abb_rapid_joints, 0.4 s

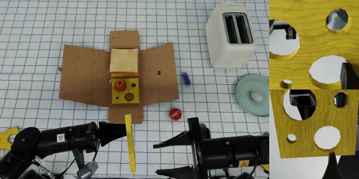R joints 27 47 -52 -100 -69 -93, 51 -43 392, -10 99 -10, -95 -12 -28, 42. L joints -29 51 -31 74 -55 38, 123 29 327, 17 -98 5, 28 0 -96, 14. Camera -2 7 857, 39 1 -92, 1 -100 0
T_ROB_R: MoveAbsJ [27.0,46.7,-52.5,-99.6,-69.4,-92.6], vmax, fine, tool0;
T_ROB_R: g_MoveTo 42.5;
T_ROB_L: MoveAbsJ [-28.7,51.0,-30.9,74.2,-54.8,37.6], vmax, fine, tool0;
T_ROB_L: g_MoveTo 13.8;

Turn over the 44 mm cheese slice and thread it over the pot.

T_ROB_R: MoveAbsJ [33.3,47.6,-51.4,-99.6,-63.2,-94.3], vmax, fine, tool0;
T_ROB_R: g_MoveTo 42.3;
T_ROB_L: g_MoveTo 0.0;
